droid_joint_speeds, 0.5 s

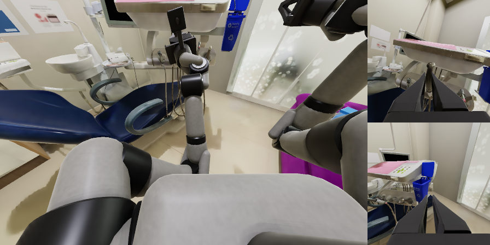R joints -32 16 38 -143 53 82 0, 533 -249 1040, 97 25 8, 25 -97 0, 11. L joints 9 -34 -38 -136 -40 33 13, 560 85 966, 89 25 38, 17 -96 24, 13. Torso joints 280. Base. Camera 65 59 1017, 70 -1 -72, -1 -100 0

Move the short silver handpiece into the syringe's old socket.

[0.00, 0.00, 0.00, 0.00, 0.00, 0.00, 0.00, 0.87, 0.00, -0.02, 0.08, -0.05, 0.00, 0.01, -0.06, 1.00, 0.000, 0.000, 0.000, 0.000]
